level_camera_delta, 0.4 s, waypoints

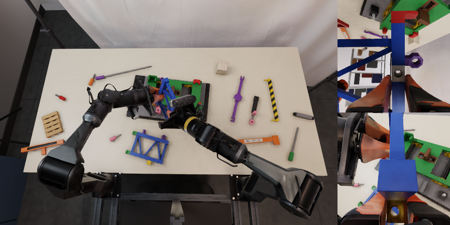R -9 712 250, -47 69 56, 88 29 38, 18. L -54 732 332, 79 51 34, -41 2 91, 16. Camera 980, -3 94 33, 100 3 0

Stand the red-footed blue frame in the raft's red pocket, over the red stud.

R500500500500500499482 L500500500500500500513
